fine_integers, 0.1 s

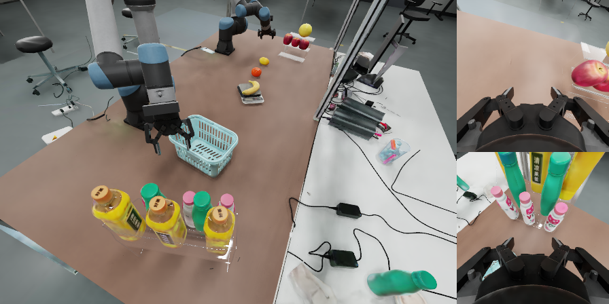R 454 -794 272, 35 -37 -86, -78 -63 -4, 85. L 319 694 132, 4 65 -76, 97 16 18, 85. Camera 755 -1085 759, -23 59 -78, 90 43 7
45387,-79423,27199,25708,-12451,7311,8495,31871,69436,13179,-16298,-20474,-7965,8469

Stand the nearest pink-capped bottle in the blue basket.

44595,-87807,26572,23809,-12382,8974,8493,31852,69444,13154,-16308,-20467,-7972,8452
